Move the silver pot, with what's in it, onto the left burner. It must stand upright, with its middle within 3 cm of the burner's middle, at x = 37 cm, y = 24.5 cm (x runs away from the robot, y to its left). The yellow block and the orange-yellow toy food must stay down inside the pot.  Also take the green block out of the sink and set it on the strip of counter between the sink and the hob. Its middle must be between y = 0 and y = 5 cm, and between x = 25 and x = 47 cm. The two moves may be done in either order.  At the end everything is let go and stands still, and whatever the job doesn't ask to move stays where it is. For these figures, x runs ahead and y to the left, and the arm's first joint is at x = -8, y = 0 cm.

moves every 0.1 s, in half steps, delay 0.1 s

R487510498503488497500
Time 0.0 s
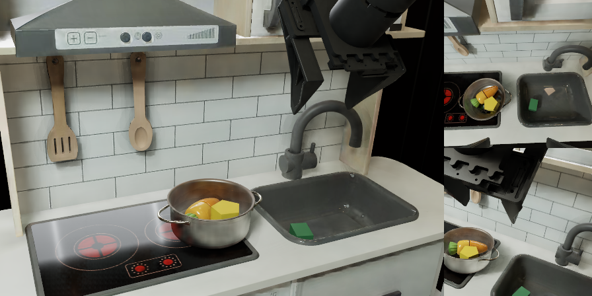C522 R528546393473571565592500538073

R476522498506476494500
R463536496507464490490
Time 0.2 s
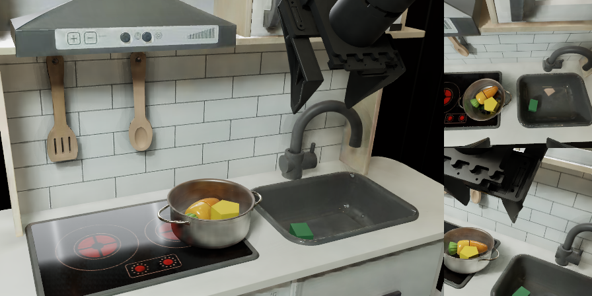C522 R528546394473570566592499539073

R454554489505452487490
R449568485503446486492
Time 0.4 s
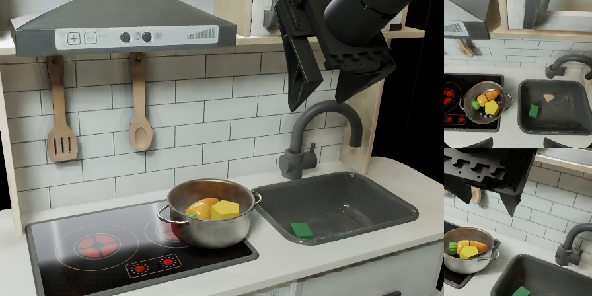C522 R525546394469568566589496546063

R448570486505444485500
R447572488505444485490
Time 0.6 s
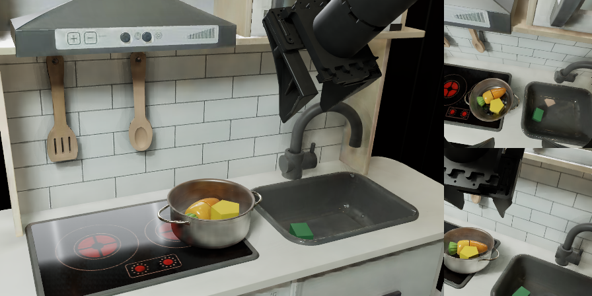C522 R521550393462568563581491559054

R444574490505444485500
R444580490503444483491
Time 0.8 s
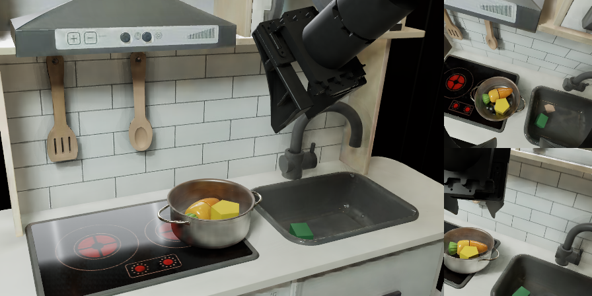C522 R518551393457567561574488566051

R444588490502444482500
R444590488502442482491
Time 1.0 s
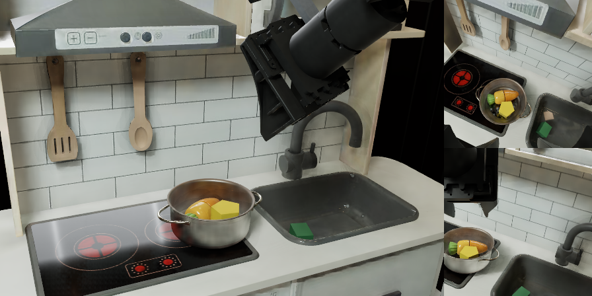C522 R513555393450567556563483576043

R444588485502442482500
R444588485502442482493
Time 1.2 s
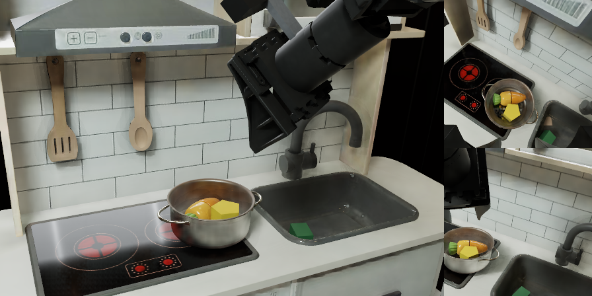C522 R510558393447567552554480581041

R444590482503444480500
R442594480505444482495
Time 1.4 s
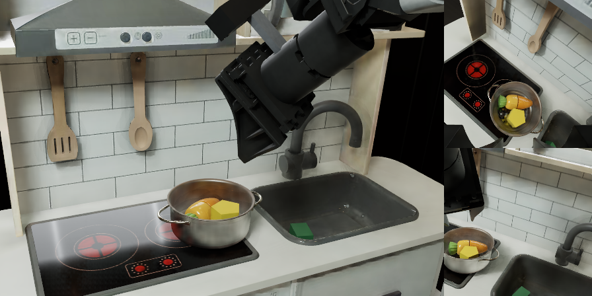C522 R506562393443568547543476587037

R442598478502444482500
R450594479500450483500
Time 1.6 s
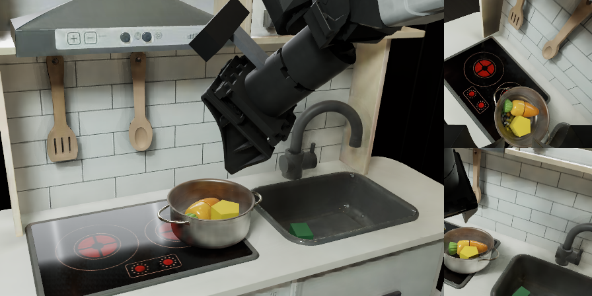C522 R501566393440568541530472591034

R455586479500456486500
R472566480499470490500
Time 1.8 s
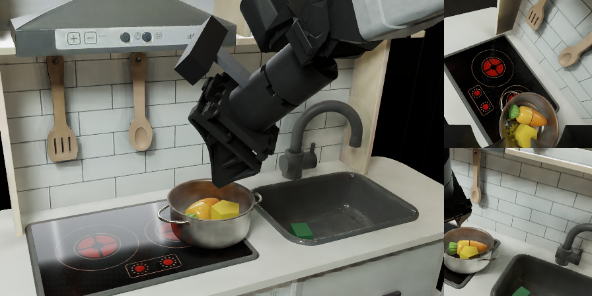C522 R496571393438570534516469594032

R485550481496480493500
R496544482494488494500
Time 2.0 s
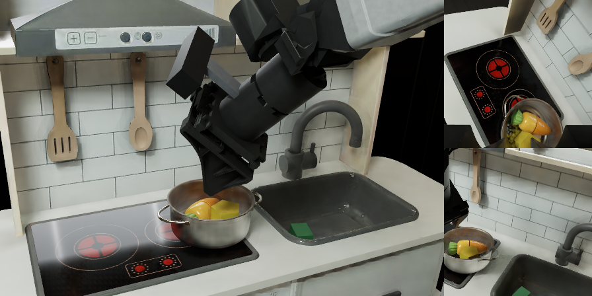C522 R494572393436570533512467594032

R500546480492492494500
R500548480490492493500
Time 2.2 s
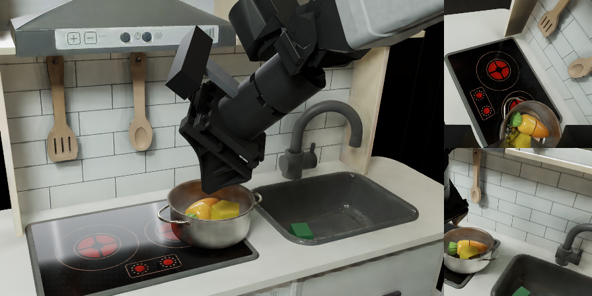C522 R494572393436569533511466593032

R502550479489494491500
R505546479489494491500
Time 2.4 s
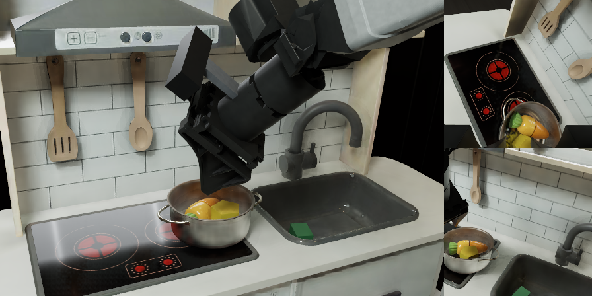C522 R494573393436570532510466594032

R503532483492496494500
R502514490
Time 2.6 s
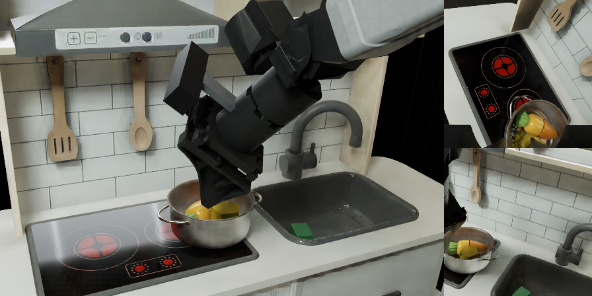C522 R494577391437572528507469595032

R502504496
hold
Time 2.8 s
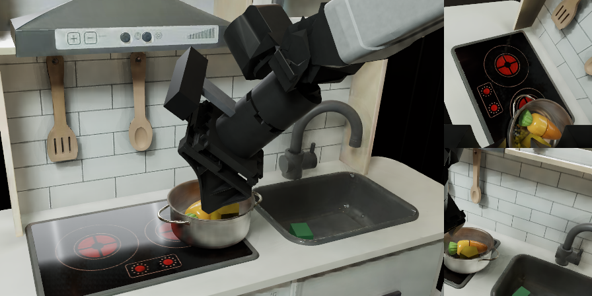C522 R494577391437572528507470595032

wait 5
R501518499494502497500
R500532500492502494500
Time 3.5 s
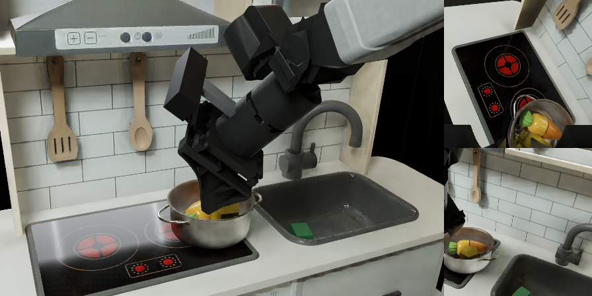C522 R494578390437573527507470595032

R500540500490502493500
R499536501492500494500
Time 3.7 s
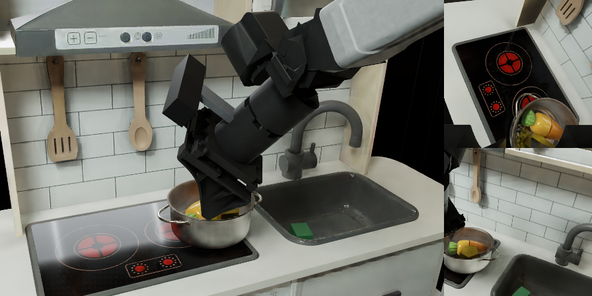C522 R495582390439575525506473596032

R496524504494500497500
R494516506496500498500
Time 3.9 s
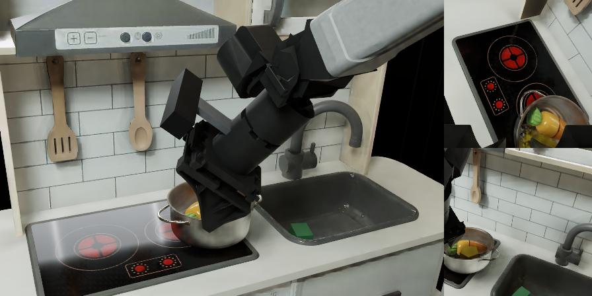C522 R495585390440577523505475597032

R494510508497502497500
R493506510
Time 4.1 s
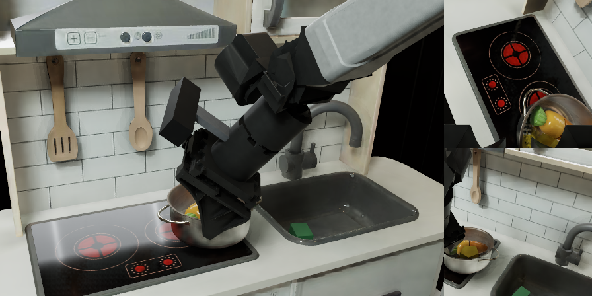C522 R495587389441578521505477597032

R491504511499502499500
R491504514
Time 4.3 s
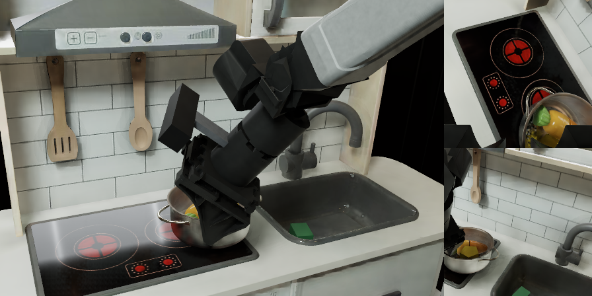C522 R495589389442579520505479598032

R490498515
R488490517
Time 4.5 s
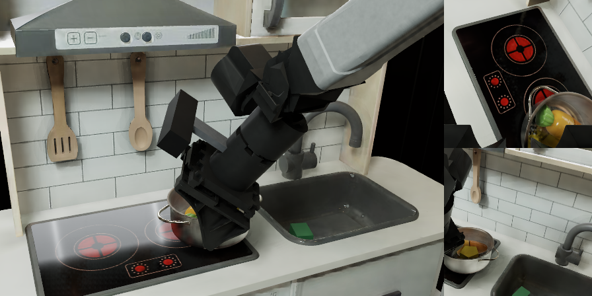C522 R495590389443580519504480598032

R488486517
R488486517
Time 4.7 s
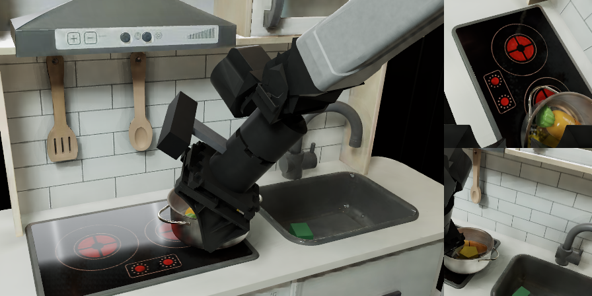C522 R495591389443580519504480598032

R488486517
R488486517
R488484517
R490484515
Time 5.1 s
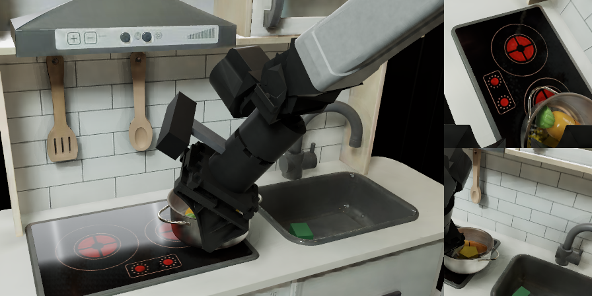C522 R495591389443580519504480598032

R494486514
R498492507
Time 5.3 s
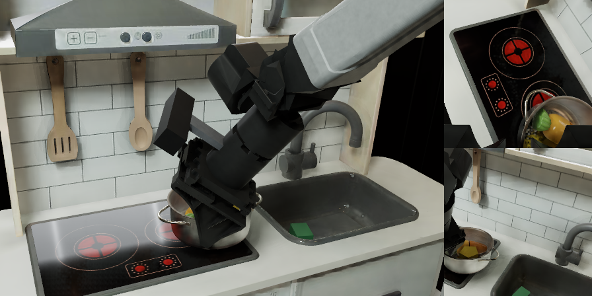C522 R494589390442579520504479598032

R501498504
R501498504
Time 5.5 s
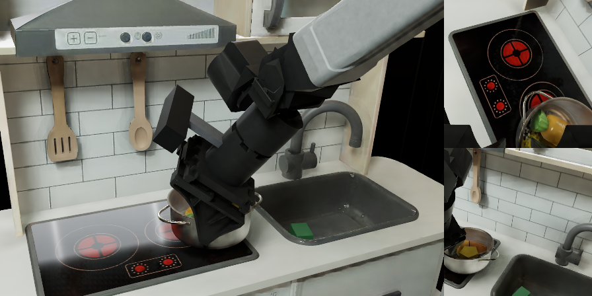C522 R494589390442579520505479598032

R501498504
R501498504
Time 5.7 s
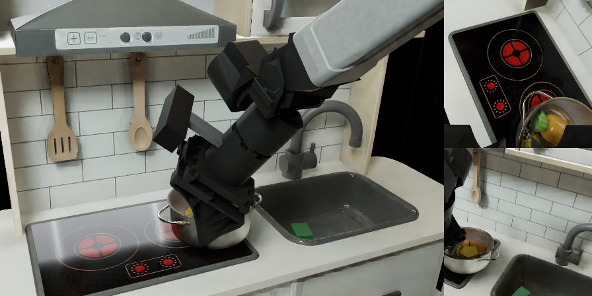C522 R494589390442579520505479598032

hold
hold
hold
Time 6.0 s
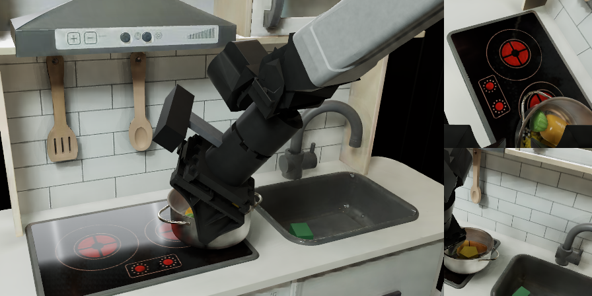C522 R494589391442579521505478597032

hold
R501500501500500500468
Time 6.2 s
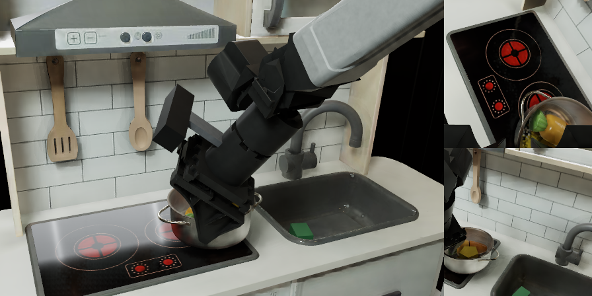C522 R494589391442579521505478597032

R500500500499500499468
R501500499499500499481
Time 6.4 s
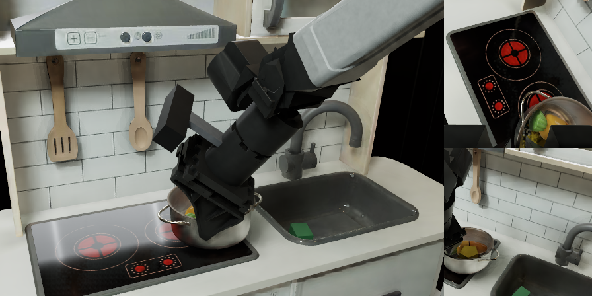C522 R494589391442579521506478597012

R501500499499498499495
R501500499499498499495
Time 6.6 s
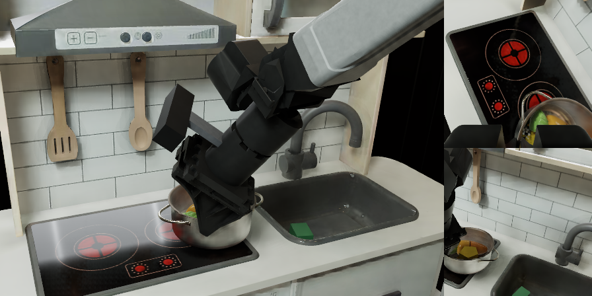C522 R494589391442579521506478597005

R501500499499498499495
hold
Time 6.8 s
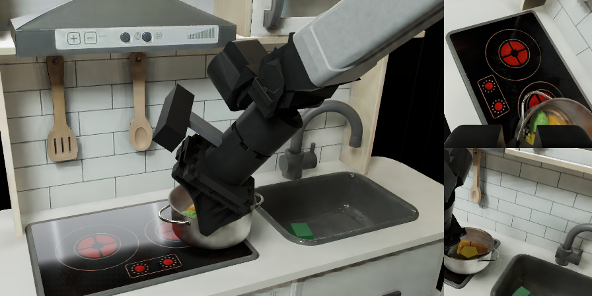C522 R494589391442579521506478597005

hold
hold
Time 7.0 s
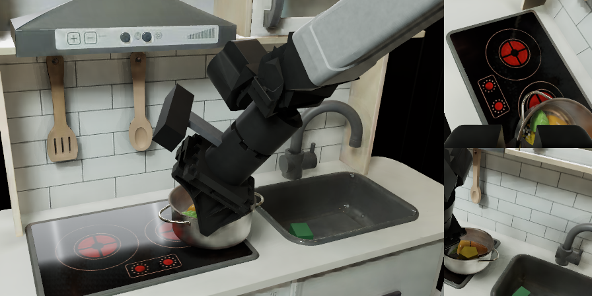C522 R494589391442579521506478597005

hold
R500472500
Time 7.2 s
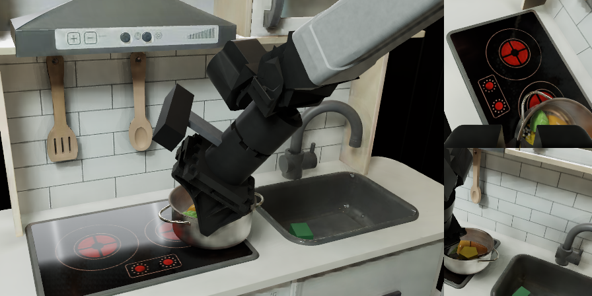C522 R494589391443579521505479598005

R497446500
R469442491
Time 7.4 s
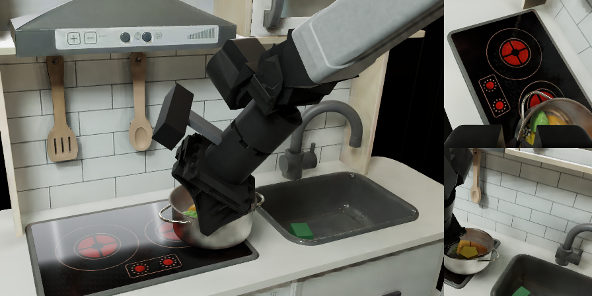C522 R494587391443580520505480598005

R442450483
R448468478
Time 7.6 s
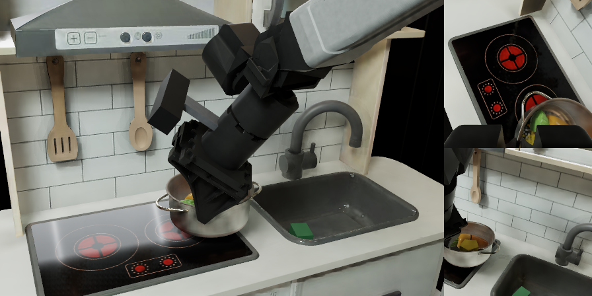C522 R491584391443580520505479598005

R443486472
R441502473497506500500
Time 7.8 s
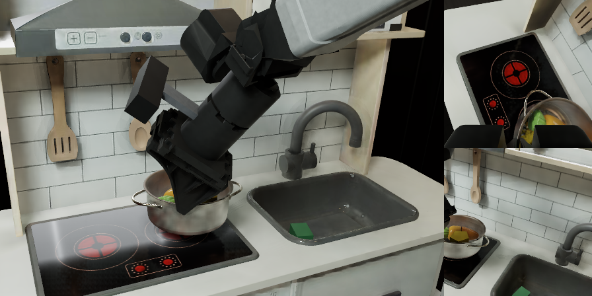C522 R484579389440578519501477597000

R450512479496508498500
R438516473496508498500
